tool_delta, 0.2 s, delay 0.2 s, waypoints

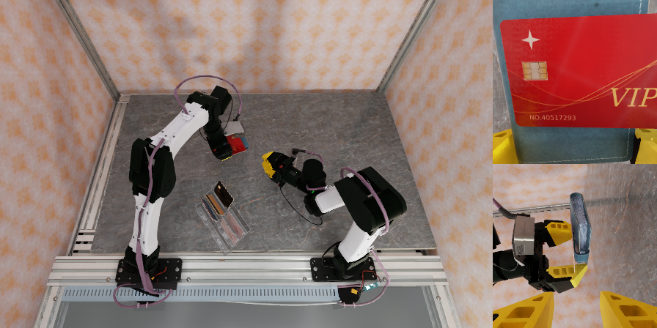R 66 820 489, -79 12 61, 5 99 -13, 32. L -89 838 558, 15 99 6, 38 -1 -93, 72. Camera 943, 0 86 50, 100 0 0

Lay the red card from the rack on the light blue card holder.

R501500501500500500500 L502497506499500501459
